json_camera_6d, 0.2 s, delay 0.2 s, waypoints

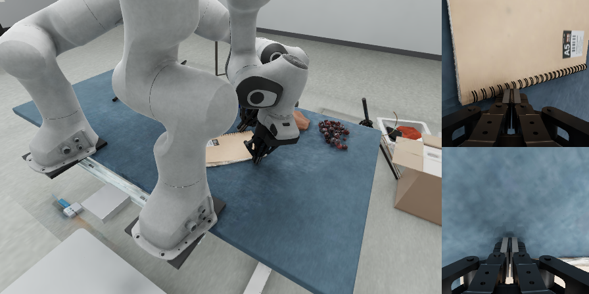R 117 37 773, -17 72 67, -93 10 -35, 1. L 80 -76 910, -62 73 29, -75 -43 -51, 1. Camera 545, 1 -77 -64
{"right": {"position": [0.117, 0.037, 0.773], "rotation": [0.315, 0.684, -0.658, -0.933, 0.096, -0.346], "gripper": 0.001}, "left": {"position": [0.080, -0.076, 0.910], "rotation": [0.244, 0.533, -0.810, -0.749, -0.428, -0.506], "gripper": 0.001}}

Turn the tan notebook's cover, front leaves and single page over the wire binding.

{"right": {"position": [0.113, 0.026, 0.785], "rotation": [0.326, 0.681, -0.655, -0.930, 0.105, -0.353], "gripper": 0.000}, "left": {"position": [0.081, -0.070, 0.912], "rotation": [0.259, 0.536, -0.804, -0.748, -0.415, -0.518], "gripper": 0.000}}
